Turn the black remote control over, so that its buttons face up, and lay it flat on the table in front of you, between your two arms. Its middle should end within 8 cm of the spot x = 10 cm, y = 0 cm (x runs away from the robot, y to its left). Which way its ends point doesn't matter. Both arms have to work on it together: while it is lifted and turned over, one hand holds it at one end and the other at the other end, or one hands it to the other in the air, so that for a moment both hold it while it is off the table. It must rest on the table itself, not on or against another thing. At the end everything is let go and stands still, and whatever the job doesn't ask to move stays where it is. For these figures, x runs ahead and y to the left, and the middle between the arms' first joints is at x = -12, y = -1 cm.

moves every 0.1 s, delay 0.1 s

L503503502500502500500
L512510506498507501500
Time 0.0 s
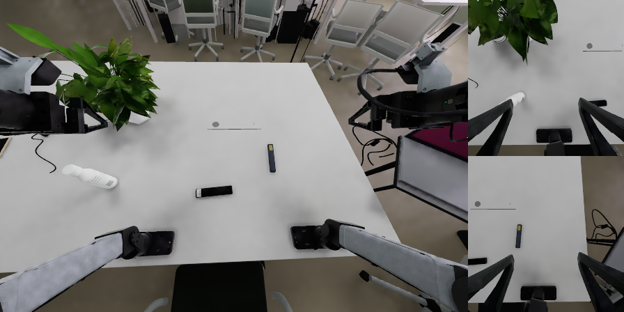C564 R587564309497587549600500506098 L412564303498588547600500504098

L526521512497515501500
L542533517496525502500
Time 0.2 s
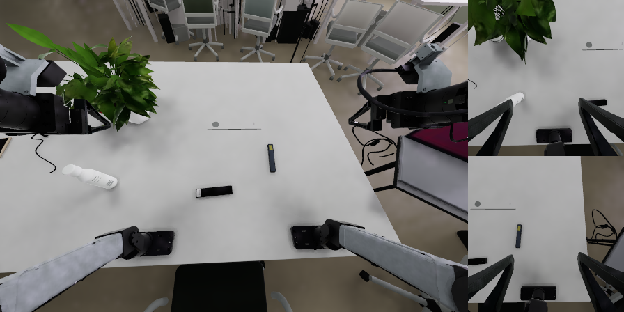C564 R587564309497587549600500506098 L414566303499589546600501500098

L556546519494532503500
L569554516494539504500
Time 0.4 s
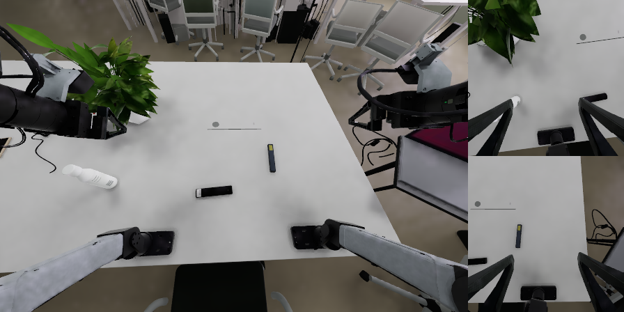C564 R587564309497587549600500506098 L422572305505591542599501487098

L579561508495544505500
L584565496496547505500
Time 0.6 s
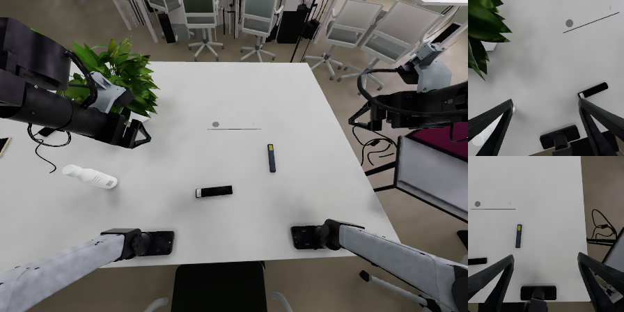C564 R587564309497587549600500506098 L434582306511593535594502465098

L584567482497549505500
L580567470498549504500
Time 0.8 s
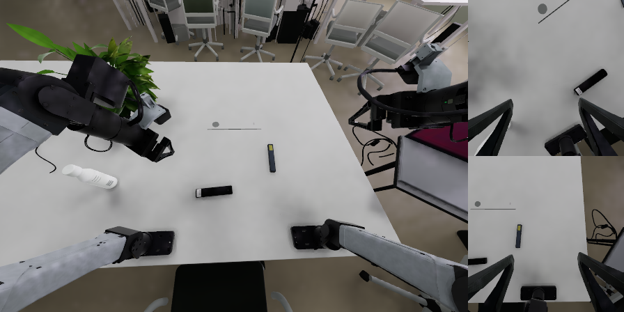C564 R587564309497587549600500506098 L448594303516595526581502442098

L571564460498548503500
L560560454498545502500
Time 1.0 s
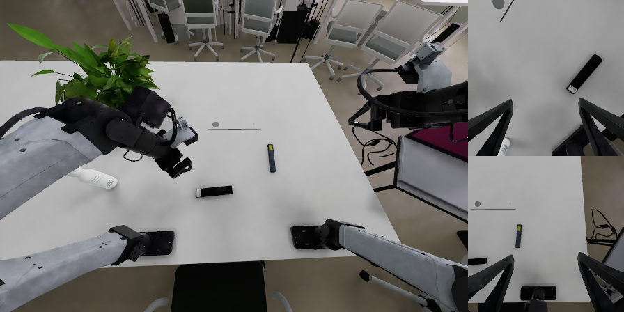C564 R587564309497587549600500506098 L460606296518597517562502422098

L548553452499541502500
L537544454499536501500
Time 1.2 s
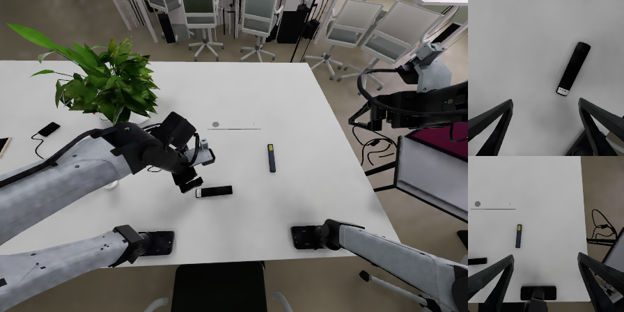C564 R587564309497587549600500506098 L469617287519598510541501409098

L526533463499528500500
L517520477499519499500
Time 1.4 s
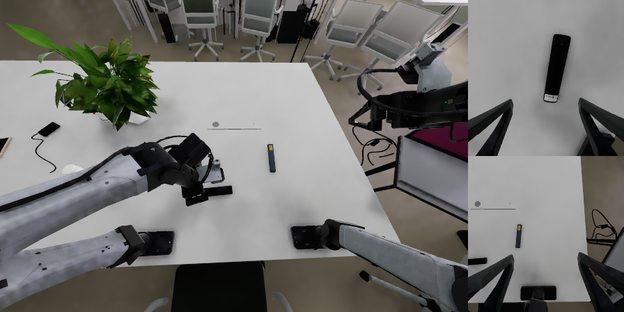C564 R587564309497587549600500506098 L474624279518598505523501403098

L509510489499510498500
L505503495499505498500
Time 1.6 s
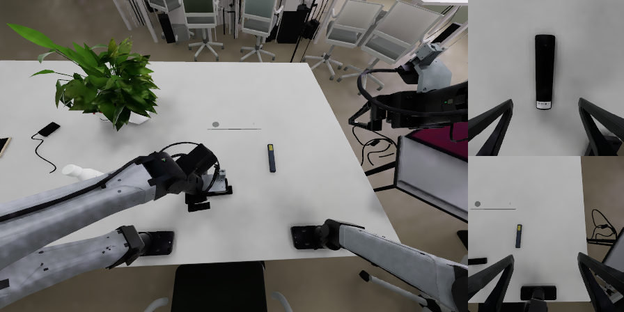C564 R587564309497587549600500506098 L476627276518598504514502401098

L503502496498503498500
L501502495497502499500
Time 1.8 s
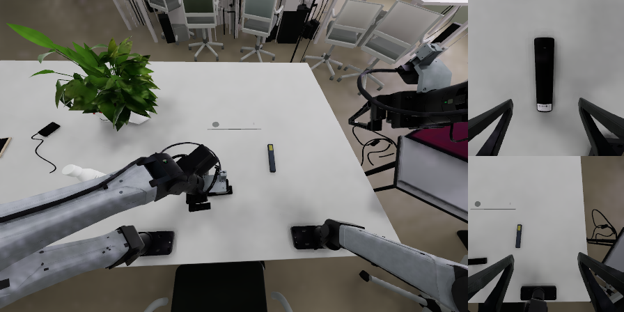C564 R587564309497587549600500506098 L477628276519598505512503401098

L500502494497502499500
L500502494497502500500
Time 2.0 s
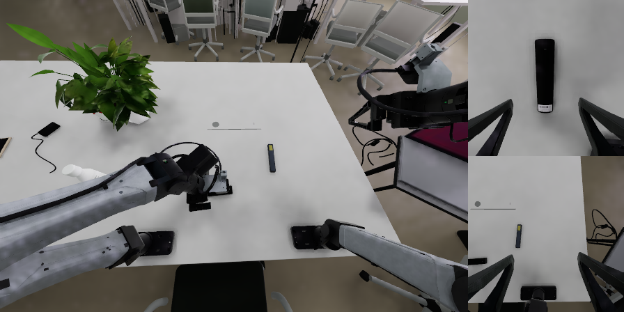C564 R587564309497587549600500506098 L478628276520598505512503401098

L500502494497501500500
L500501496
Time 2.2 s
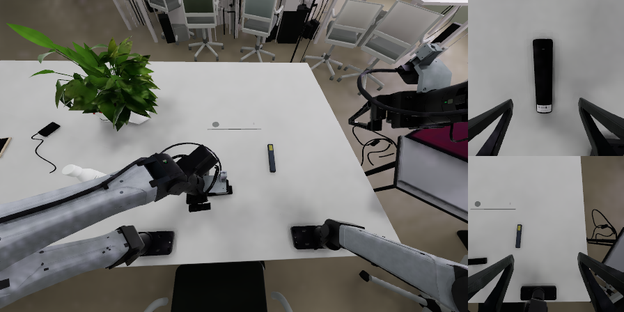C564 R587564309497587549600500506098 L478628276520598504511502401098

L499501497
L498501498
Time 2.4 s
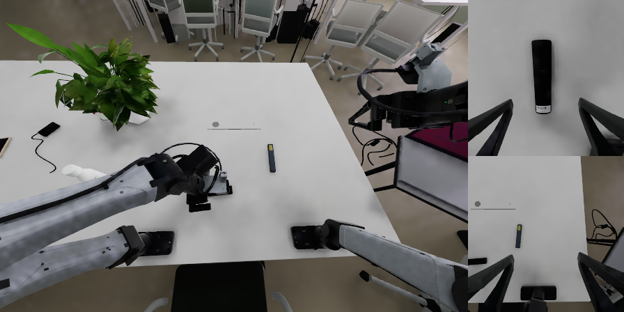C564 R587564309497587549600500506098 L478628275521598503511501401098

L498500498
hold
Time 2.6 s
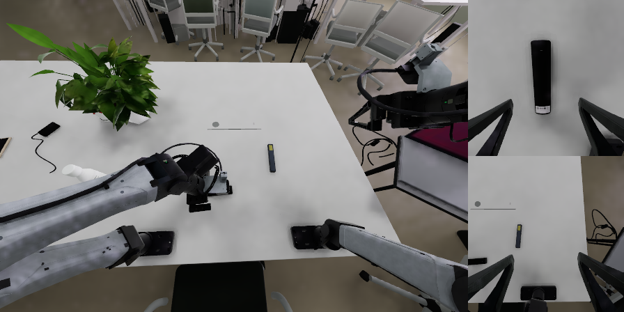C564 R587564309497587549600500506098 L478628275521598503510501401098

hold
hold
hold
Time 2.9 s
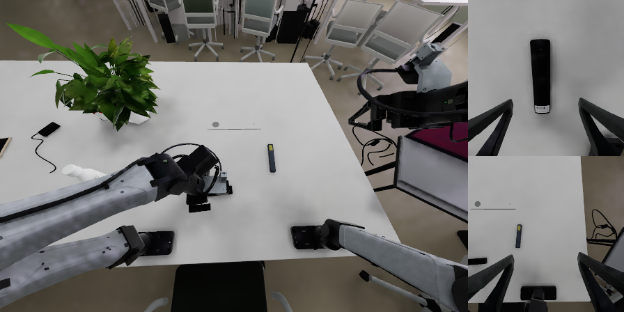C564 R587564309497587549600500506098 L478628275521598502510500401098

hold
L498509503500500500468
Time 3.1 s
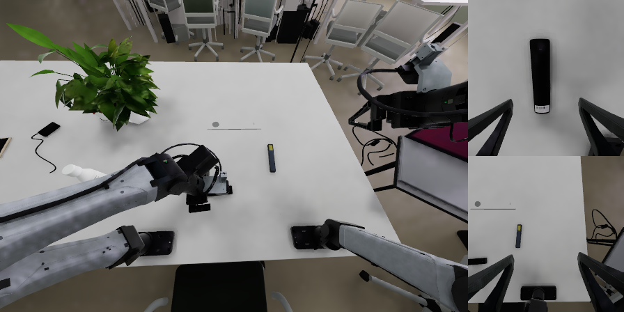C564 R587564309497587549600500506098 L478628275520598502510500401098

L495516504501500500468
L494517504500500500483
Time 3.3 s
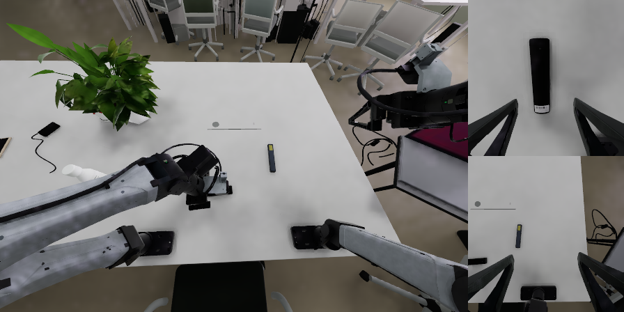C564 R587564309497587549600500506098 L477629275520598502510500401075

L497515506
L501512508502500497500
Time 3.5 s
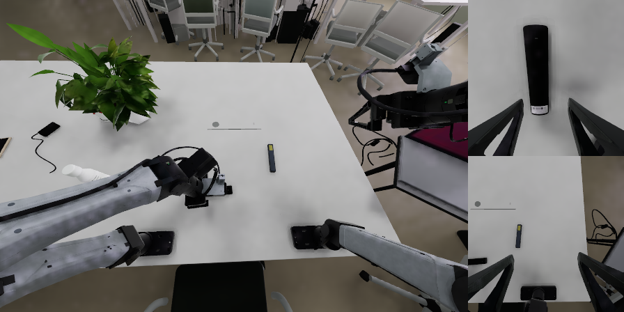C564 R587564309497587549600500506098 L475632274518598500510498401067

L502512507503500497500
L501511506502500498500
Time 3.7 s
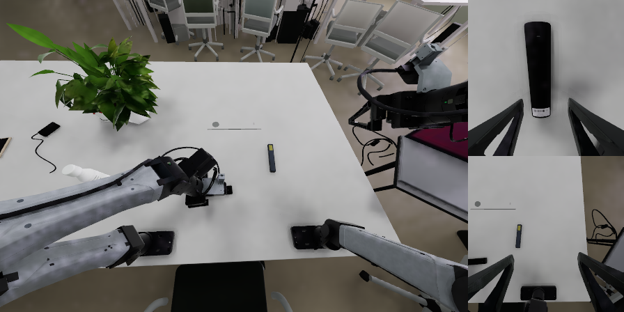C564 R587564309497587549600500506098 L475634275518598500510498401067

L503508506502500498500
L503508507502500498500
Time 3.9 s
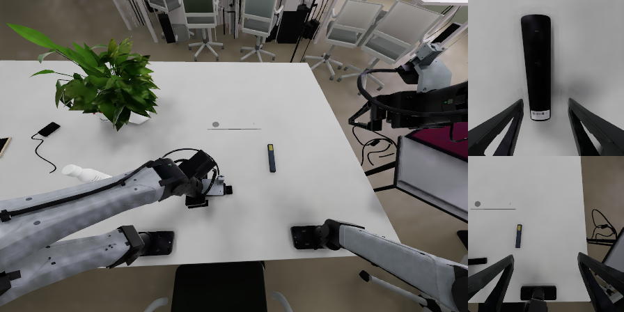C564 R587564309497587549600500506098 L474636275518598500510498401067

L502508506
L501510505
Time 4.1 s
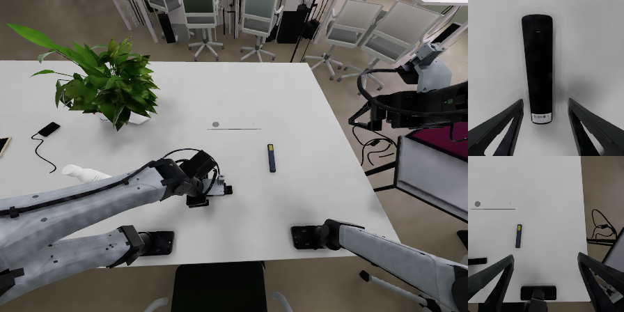C564 R587564309497587549600500506098 L475637275518598501510499400067

L502507505
L502504505
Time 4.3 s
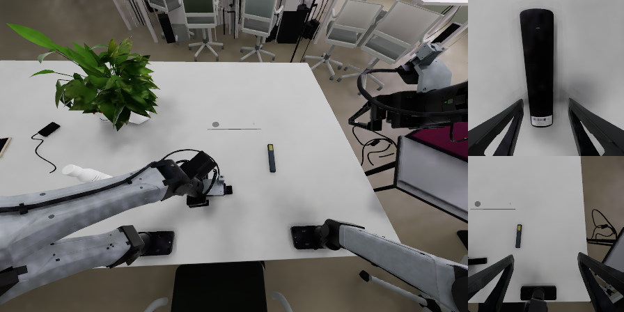C564 R587564309497587549600500506098 L474639275518598500510499400067

L502501505
L502500504
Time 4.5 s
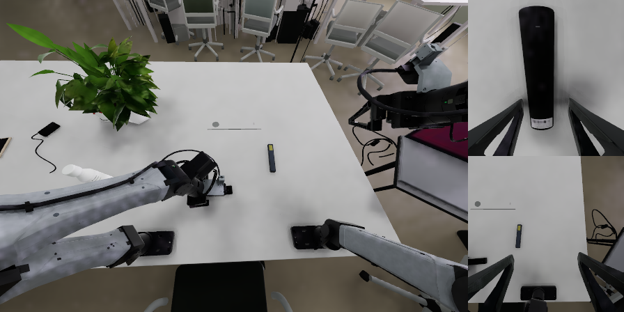C564 R587564309497587549600500506098 L475639275519598501510499400067

L501501503
L501501503
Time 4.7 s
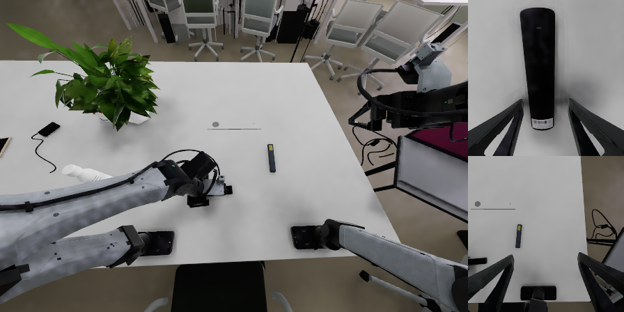C564 R587564309497587549600500506098 L475639275519598501510499400067

L501500503
L501500502
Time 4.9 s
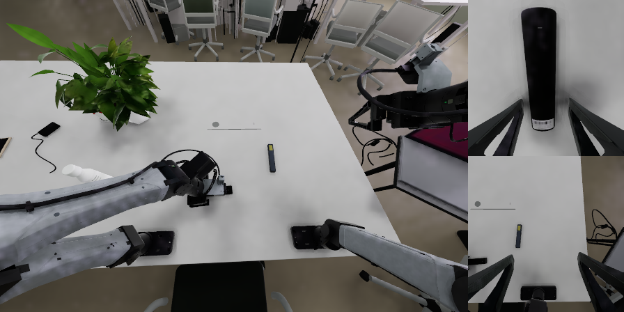C564 R587564309497587549600500506098 L475639276519598501510499401067

hold
hold
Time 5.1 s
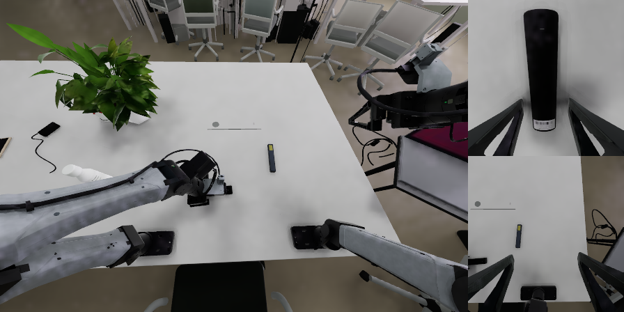C564 R587564309497587549600500506098 L475639276520598502510500401067

hold
hold
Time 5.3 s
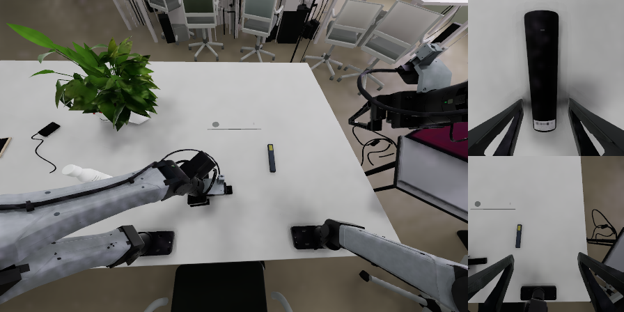C564 R587564309497587549600500506098 L475639276520598502510500401067

R496503500499500502480 L500500500500500500460
R491507501499499505480 L500500500500500500460
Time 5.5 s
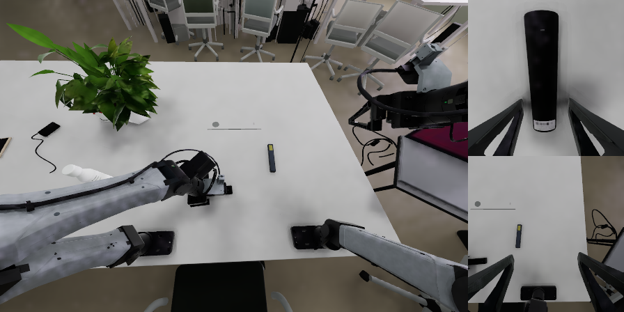C564 R587564309497587549600500506093 L475639276520598502510500401057

R483513502498499510490 L500500500500500500460
R476517503497498515500 L500500500500500500466
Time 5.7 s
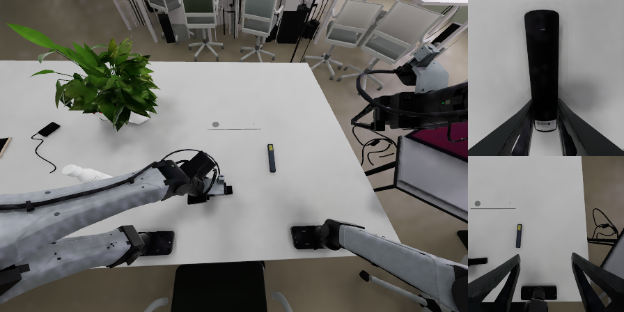C564 R587566309496588548600502506079 L475639276520598502510500401035

R467518504498497519500 L500500500500500500466
R462518505498497522500 L500500500500500500466
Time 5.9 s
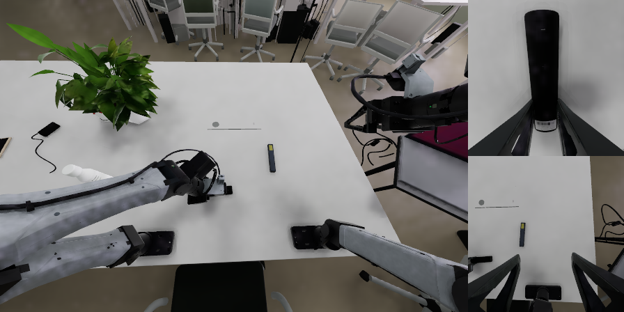C564 R584569309490589545599508506079 L475639276520598502510500401035

R458518505498497523500 L500494500498498498490
R457516505499497523500 L501487500496496496490
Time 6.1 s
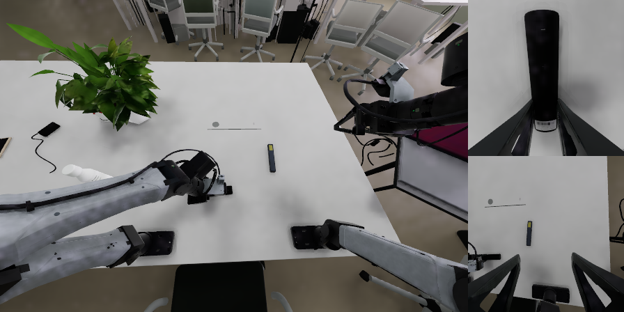C564 R579574310481589542598518507079 L475639276520598502510500401035

R457514505500497524500 L502480501493492491490
R457513505500497524500 L506473502490489487490
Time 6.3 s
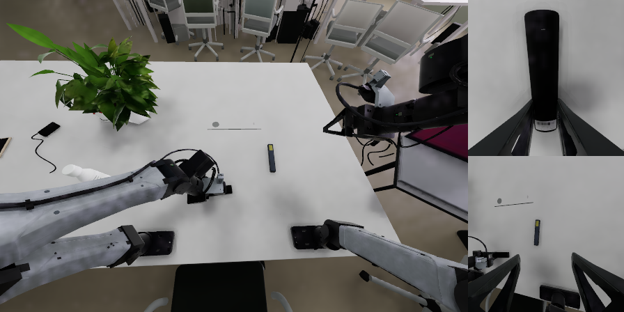C564 R574578310471587540596528507079 L474639276521598500512497401035

R456511505500497524500 L511466505489487483490
R455510506500497524500 L515463505487485481490
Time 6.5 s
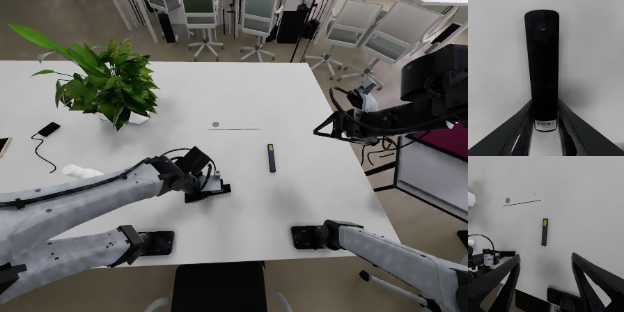C564 R568582310462584538592538507079 L474637276526596496518491402035

R455509506500497525500 L517464504486484480490
R456507506500497525500 L517464503485484479490
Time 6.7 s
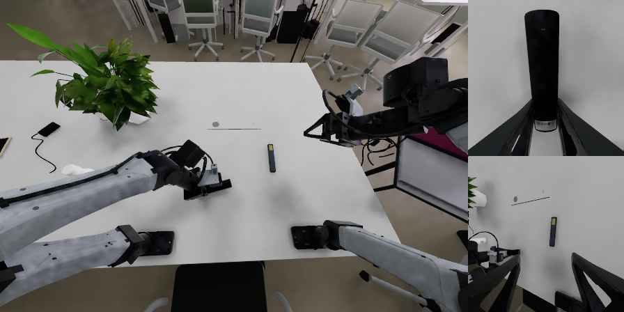C564 R562586311453581535588548507079 L475633278534594493524484404035

R455506505500497525500 L518464503484484479490
R454504505500497525500 L520463505484484479490
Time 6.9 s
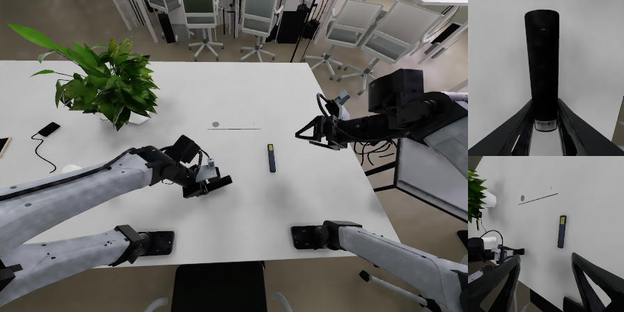C564 R556590311444576533582557507079 L476630279543590489530475408035

R454503505499497525500 L521462507484484478490
R454502506499497525500 L522463507484484478490
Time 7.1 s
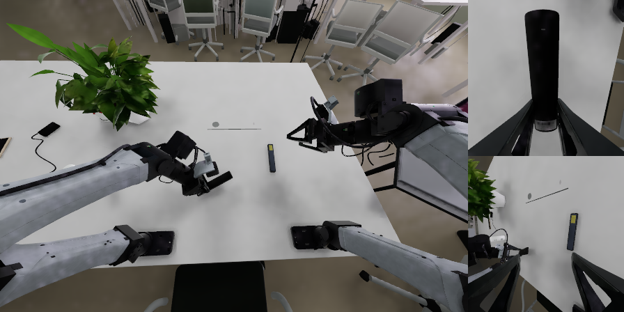C564 R550593311436570531575565506079 L478627280552585487535465413035

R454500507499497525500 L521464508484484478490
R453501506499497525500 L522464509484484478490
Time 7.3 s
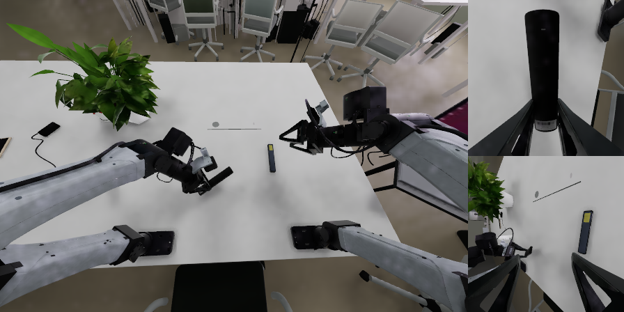C564 R544595312429564530568573506079 L479623280560579485539455420025

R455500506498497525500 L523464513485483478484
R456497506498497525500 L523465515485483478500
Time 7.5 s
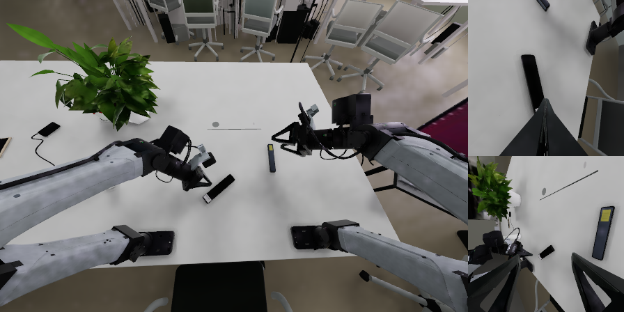C564 R537597312422556528560580505079 L482620281568571484541445427000

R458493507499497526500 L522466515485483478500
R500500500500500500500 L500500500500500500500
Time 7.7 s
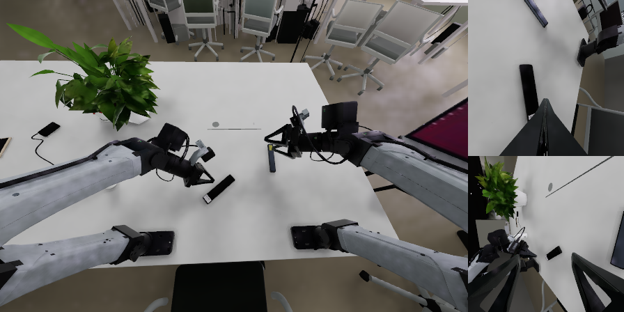C564 R531599312417549526551586503079 L484616284576564485541436435000

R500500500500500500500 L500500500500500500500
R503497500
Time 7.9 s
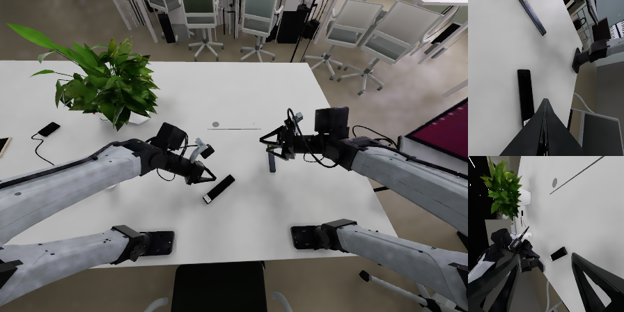C564 R529601312415546525548588501079 L485616284578561486541433439000

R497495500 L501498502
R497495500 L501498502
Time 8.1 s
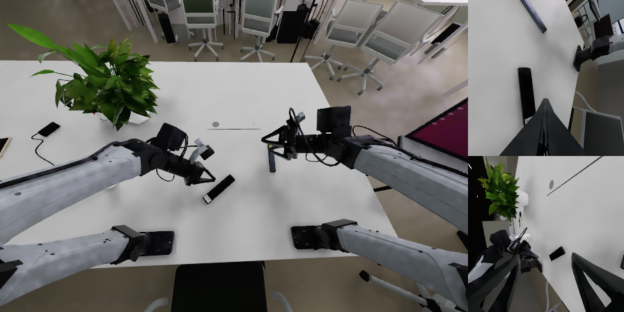C564 R530601312416547525549587500079 L485616284578561486541433438000

R497495500 L501498502
R497495500 L501503499504500507540
R497495500 L500509496507500514540
R498495500 L499513495510499520540
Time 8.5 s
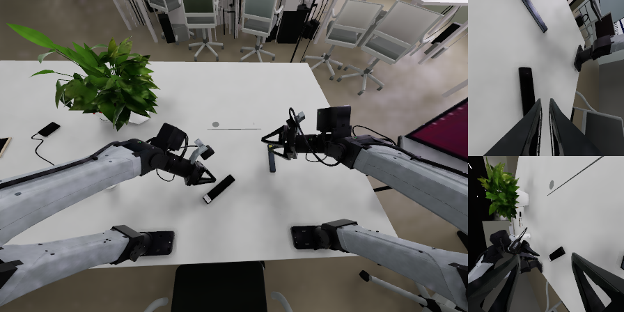C564 R530601312416547525549587500079 L485617283576564486543435437027

R498496500 L497514495512498523527
R499496500 L493515497513497525520
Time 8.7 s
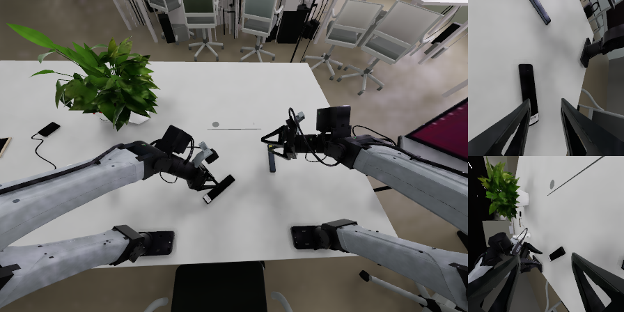C564 R530601312415547525549587501079 L486619282570571487547442433053

R499496500 L491517497512496526506
R500497500 L489518497512495527500
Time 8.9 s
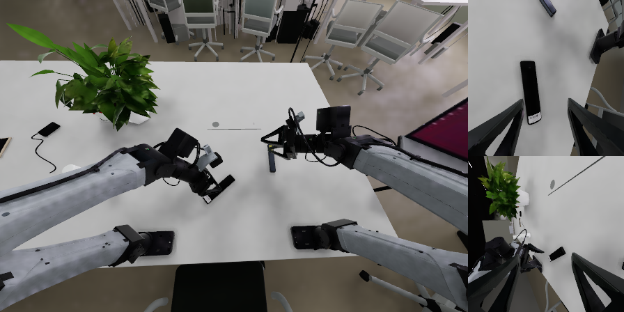C564 R530601312415547525549587501079 L486621280561579491552452429066

R500498500 L489516498513495527500
L489514500514494526500
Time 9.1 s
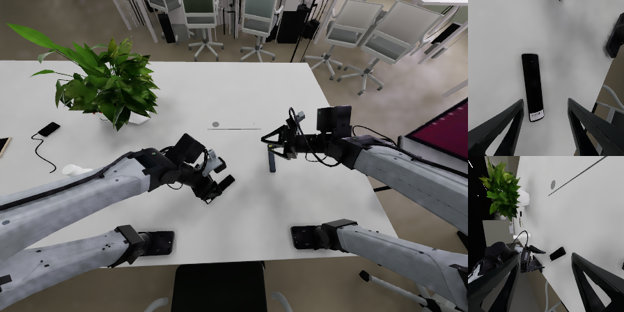C564 R530600312415547526549587501079 L486625278550586495557462427066

L489513502515494526500
L489513504515494526500
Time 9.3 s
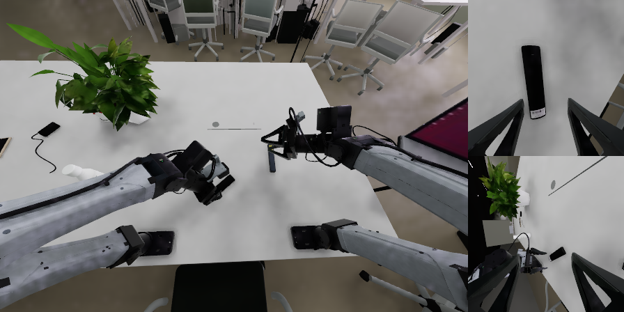C564 R530600312415547526549587501079 L485627276539592499560474424066

L490513505515494526500
L490515507511494519500
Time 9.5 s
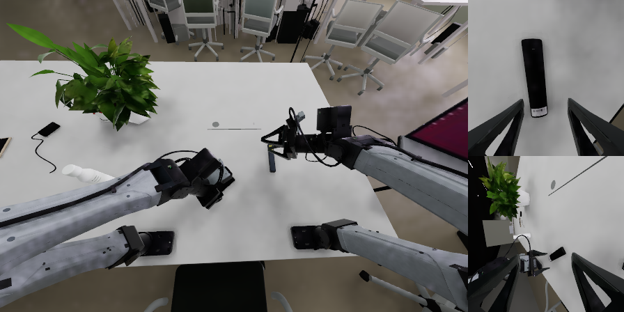C564 R530600312415547526549587501079 L485630275528596505562486423066

L491514509508494512500
L492510510506494506500
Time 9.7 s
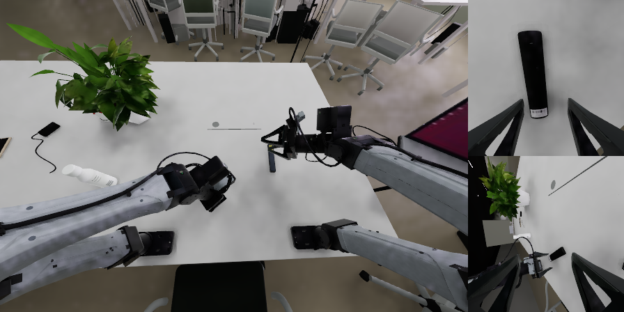C564 R530600312415547526549587501079 L485632274520598509563494422066

L494509509505495504500
L495511506504496503500
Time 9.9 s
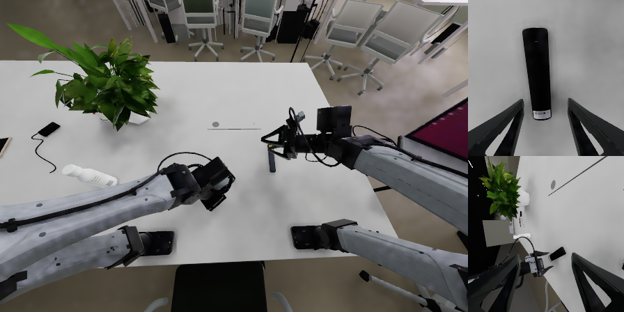C564 R530600312415547525549587502079 L484634275517598511564497423066

L496512505503497502500
L496512504503497502500
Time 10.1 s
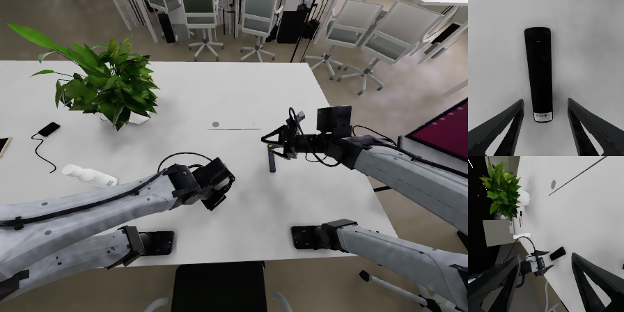C564 R530600312415547525549587502079 L484635275517598512565498424066

L497511504503497502500
L497511504503497502500
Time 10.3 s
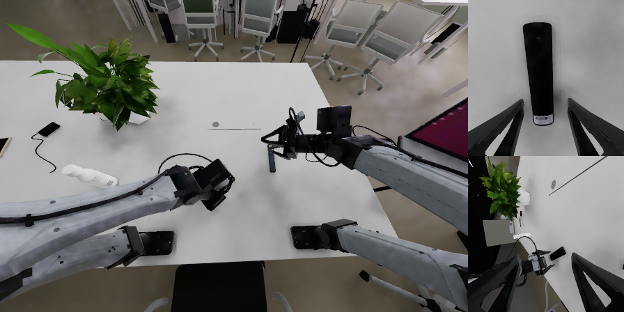C564 R530600312415547525548587502079 L484636275516598512565498424066

L497509504503498501500
L497506504502498501500
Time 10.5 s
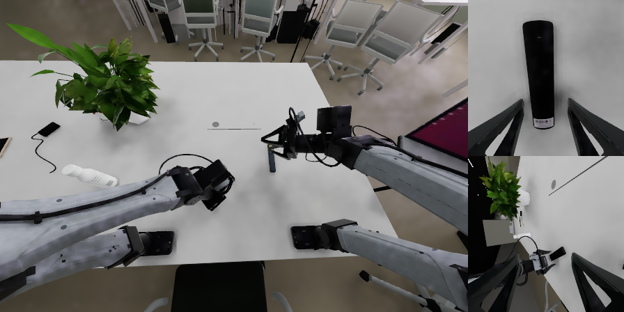C564 R530600312415547525549587502079 L484638275516598512565498424066

L497504504502498501500
L498503504502498502500
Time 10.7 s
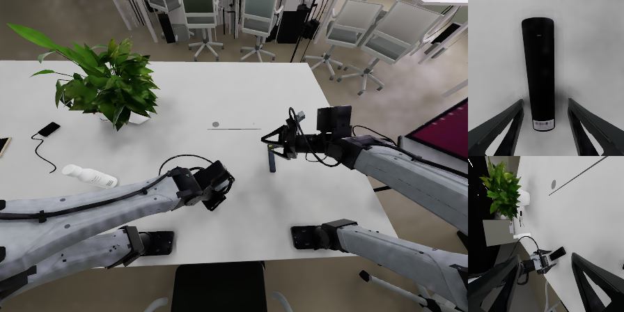C564 R530600312415547525549587502079 L484638275517598512565498424066

L497503503502498502500
L497502503502498502500
